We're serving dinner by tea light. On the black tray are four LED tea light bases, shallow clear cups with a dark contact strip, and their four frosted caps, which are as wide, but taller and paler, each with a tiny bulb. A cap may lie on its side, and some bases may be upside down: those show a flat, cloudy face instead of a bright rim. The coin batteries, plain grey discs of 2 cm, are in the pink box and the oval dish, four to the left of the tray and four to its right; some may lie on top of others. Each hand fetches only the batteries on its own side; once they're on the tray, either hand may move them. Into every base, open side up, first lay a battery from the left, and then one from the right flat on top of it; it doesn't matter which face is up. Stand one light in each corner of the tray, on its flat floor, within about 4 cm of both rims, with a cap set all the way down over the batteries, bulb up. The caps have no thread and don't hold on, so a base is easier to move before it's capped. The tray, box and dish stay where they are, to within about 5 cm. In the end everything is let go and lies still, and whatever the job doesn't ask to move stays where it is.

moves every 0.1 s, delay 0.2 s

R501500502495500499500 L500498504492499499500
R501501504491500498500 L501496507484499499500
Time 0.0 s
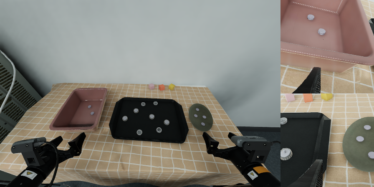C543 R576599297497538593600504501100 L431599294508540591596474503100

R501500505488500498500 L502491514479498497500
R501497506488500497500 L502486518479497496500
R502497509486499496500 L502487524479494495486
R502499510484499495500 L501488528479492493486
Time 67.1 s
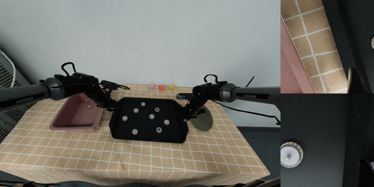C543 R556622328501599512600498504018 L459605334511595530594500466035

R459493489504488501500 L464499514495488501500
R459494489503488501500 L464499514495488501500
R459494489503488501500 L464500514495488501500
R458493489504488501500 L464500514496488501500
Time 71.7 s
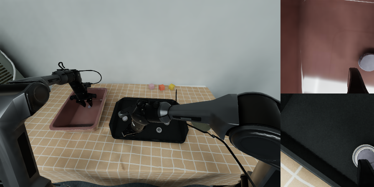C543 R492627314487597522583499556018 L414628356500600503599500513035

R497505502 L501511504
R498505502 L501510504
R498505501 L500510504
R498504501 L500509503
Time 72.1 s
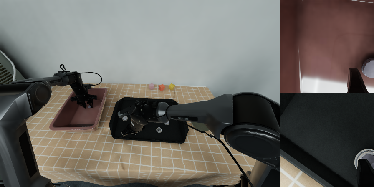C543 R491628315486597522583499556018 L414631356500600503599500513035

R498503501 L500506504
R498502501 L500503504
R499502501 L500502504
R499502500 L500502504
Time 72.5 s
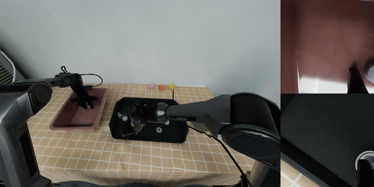C543 R491628315486597522583499556018 L414633356500600503599500513035

R499502500 L500502504
L500502504
L500502503
L500502501
hold
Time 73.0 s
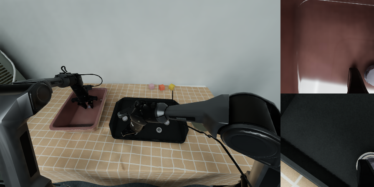C543 R490629315486597522583499556018 L414633357499600504599500513035

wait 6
L498498499
L496494499
L497495499
L498495499
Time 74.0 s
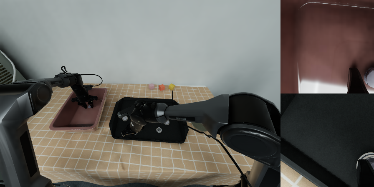C543 R490629315486597522583499556018 L414633357499600505599500512035

L498495499
L498495499
L498495499
L498495499
L499495499
L499496500
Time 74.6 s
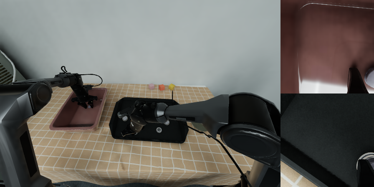C543 R490629315486597522583499556018 L414633357499600505599500512035

L500496500
L500496501
L500497501
L500497501
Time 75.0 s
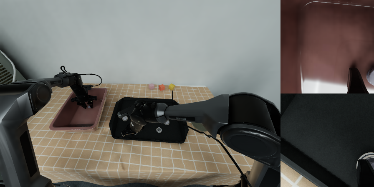C543 R490629315486597522583499556018 L413632357499600504599500512035

L500497501
L500498501
L500498501
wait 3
R501499500500500501514 L503500500501500500486
R501499500500500501513 L505501500501500500486
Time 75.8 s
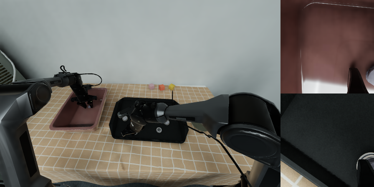C543 R490629315486597522583499556018 L413632357499600505599500512035

R501493500500500501508 L504501499500500500484
R502488499 L503503498499500500491
R513482502500501500500 L503500499499500500495
R524478504501502500500 L503495500
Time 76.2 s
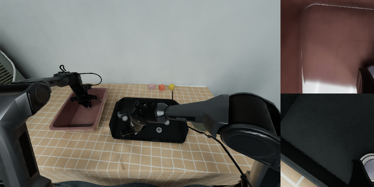C543 R490628315485596522583500556031 L413631357499600505599500512014

R536482507500504499500 L503495501
R543489508498505497500 L503497501
R545494509497506496500 L503500500
R545496508497506495500 L503501500
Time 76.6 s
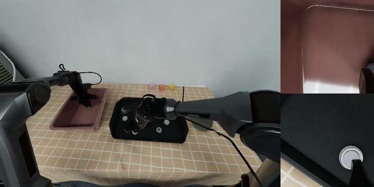C543 R498622317485596523585500553031 L413630357499600505599500512013

R545498508497506496500 L503501500
R545498508496506496500 L503501500
R545499508496506496505 L503501500
R545499508496507496505 L502501500
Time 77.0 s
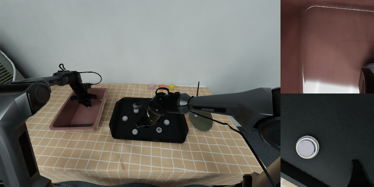C543 R511621321491597521589499547031 L414629358499600505599500512013

R545500507496507496500
R545501507495507497500
R545500506495508497500
R544500506495508498500
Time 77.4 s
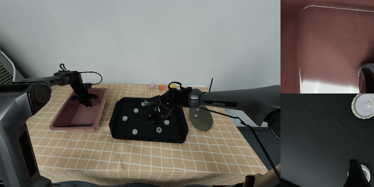C543 R525621325496598518592497539035 L414629358499600505599500512013

R544500506496508498500
R544500506496508498500
R543501507495509498500
R543501507495509499500
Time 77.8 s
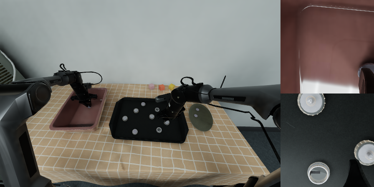C543 R539622329499599514595497530035 L414629358499600505599500512013

R543501507495509499500
R542501507496509500500
R542501508496509500500 L500496499
R541501508496509500500 L500492499
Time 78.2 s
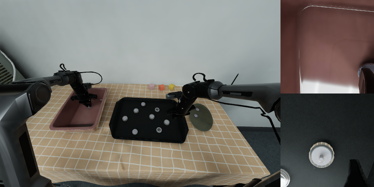C543 R553622332500599511598497519035 L414629358499600505599500512013

R541502508497510500500 L500489499501500500500
R541502507497510500500 L500486500
R540502506497509501500 L500485501
R536502506497508501500 L500486500
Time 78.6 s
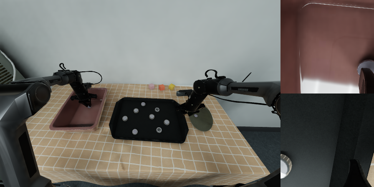C543 R566622336501600509600498507035 L414628357499600505599500512013

R526502503497506501500 L500489500
R521502502498505500500 L501490499
R518502501498504500500 L501491499
R517502501498504501500 L502491499
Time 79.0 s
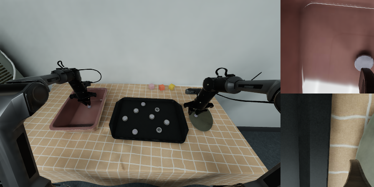C543 R576623339501600508600499499035 L414625357499600505599500512013

R512502500498502501500 L501493500
R509502499498502501500 L501494499
R508502499 L501495499
R509502499498502500500 L502494499
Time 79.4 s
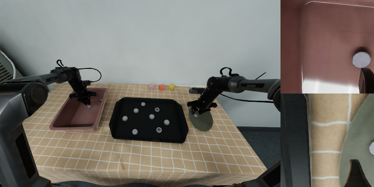C543 R580623340501600508600499495035 L415624357499600505599500512013

R510502500 L502496498
R507505499 L501500498
R504507499 L501503498
R502506498 L500504498
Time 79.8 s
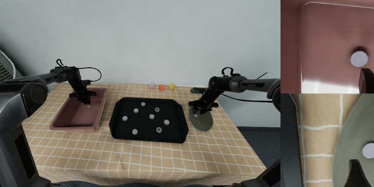C543 R583624341501600507600500493035 L415623357499600506599500512013

R502504498 L500503498
R502502498
R502501498
R502501498
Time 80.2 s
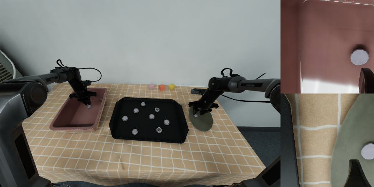C543 R583625340501600506600500493035 L415623356499600505599500512013

R502501498
R501501498
hold
hold
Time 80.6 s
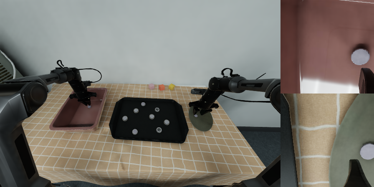C543 R583625340501600506600499493035 L415624356499600505599500512013

hold
hold
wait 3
L497505502499500500523
L494510504500500500523
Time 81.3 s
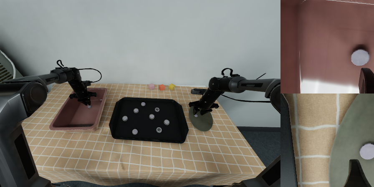C543 R583625340501600506600499494035 L415624356499600505599500512013

L492513506500499500512
L492514507
L494511505
L496509504
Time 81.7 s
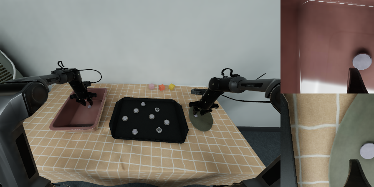C543 R583625340501600506600499494035 L414627357499600505599500513035

L497509503
L497511502
L498513501
L498514499
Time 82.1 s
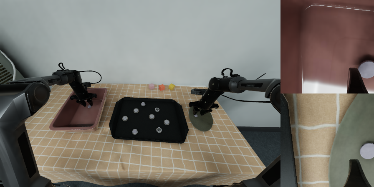C543 R583625340501600506600499494035 L414628358499600506599500513035

L498511498
L498508498
L498506498
L498506498
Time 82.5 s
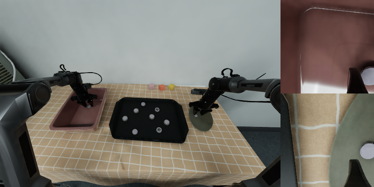C543 R583625340501600506600499494035 L414630358499600506599500513035

L498506498
L499505499
L499503499
hold
hold
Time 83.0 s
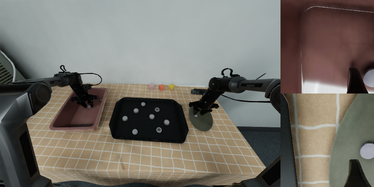C543 R583625340501600506600499494035 L413632358499600505599500513035

hold
L503500500499501500486
L505500500499501500486
L504500500499501500484
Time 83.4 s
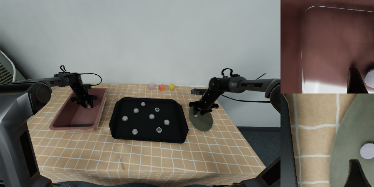C543 R583625340501600506600499494035 L413632357499600505599500513029

L503499501500501500490
L503498501500501500494
L503498501500500500495
L503499501500500500495
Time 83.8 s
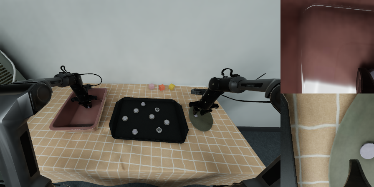C543 R583625340501600506600499494035 L413632358499600505599500513019

L503492501500500500505
L503486502
L502479501
L502473500502500500500
L502472499
L503473499
L505481497500500500500
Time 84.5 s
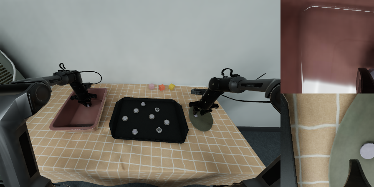C543 R583625340501600506600499494035 L414627358499600506599500512019

L507486495
L506490495
L504495497
L502501497
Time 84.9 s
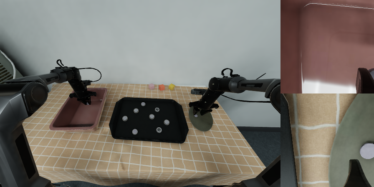C543 R583625340501600506600499494035 L415623357499600506599500511019

L501504497
L501503498
hold
hold
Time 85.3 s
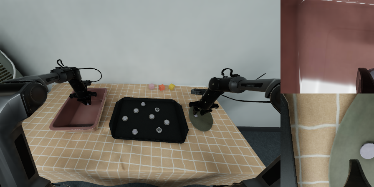C543 R583625340501600506600499494035 L416624356499600505599500511019

hold
hold
L497505503
L493509505
L491512506500499500500
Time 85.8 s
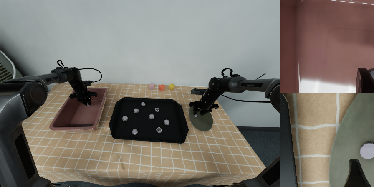C543 R583625340501600506600499494035 L416624356499600505599500512019

L490510507
L492508506
L494506504
L496506503
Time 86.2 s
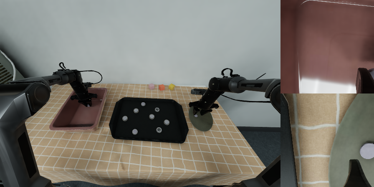C543 R583625340501600506600499494035 L414628357499600504599500513019

L496508501500500500500
L497510499
L497508499
L497504499
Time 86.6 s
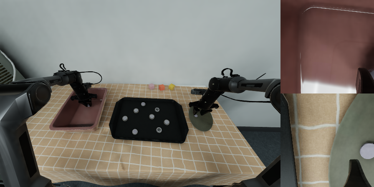C543 R583625340501600506600499494035 L414630358499600505599500513019

L497502499
L497501499
L497501499
L497501500
L498501500
hold
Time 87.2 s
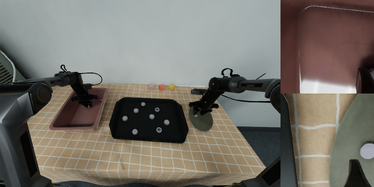C543 R583625340501600506600499494035 L414631358499600505599500513019

hold
L500500500500500500514
L500500500500500500511
L500500500500500500506
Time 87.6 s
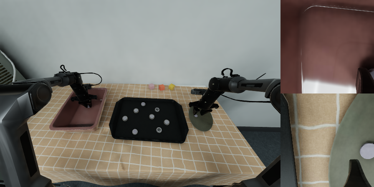C543 R583625340501600506600499493035 L413631358499600504599500513023

hold
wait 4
L500500500500500500492
L500500500500500500492
L500500500500500500495
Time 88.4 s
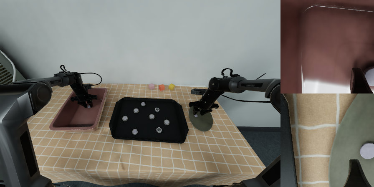C543 R583625340501600506600499493035 L413631358499600504599500513026

hold
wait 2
L500500500500500500491
L500500500500500500491
L500500500500500500494
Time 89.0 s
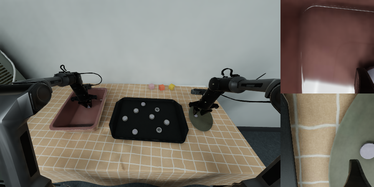C543 R583625340501600506600499493035 L413631358499600504599500513019

L500500500500500500494
L500500500500500500494
L500500500500500500504
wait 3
L500500500500500500514
L500500500500500500509
L500500500500500500505
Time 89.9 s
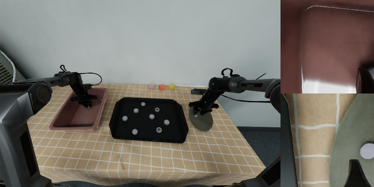C543 R583625340501600506600499493035 L413631358499600504599500513023

hold
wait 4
L500501500500500500493
L500501500500500500493
hold
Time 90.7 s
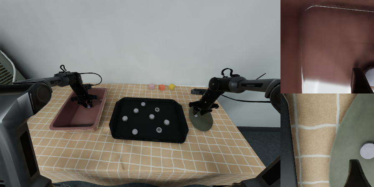C543 R583625340501600506600499493035 L413631358499600505599500513026

hold
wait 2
L500500500500500500491
L500500500500500500491
L500500500500500500494
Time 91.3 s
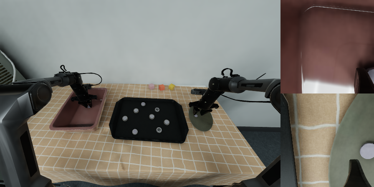C543 R583625340501600506600499493035 L413631358499600505599500513019

L500500500500500500494
L500500500500500500494
L500500500500500500504
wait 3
L502483501503500500500
L503467502507500501500
L508449500511500502500
L511437498514501502500
L521438494515503502500
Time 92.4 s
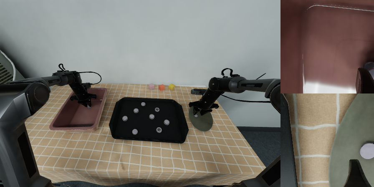C543 R583625340501600506600499493035 L414625357499600509599500513019

L529443490514505502500
L534457488510506501500
L536468487508506500500
L537480486505507500500
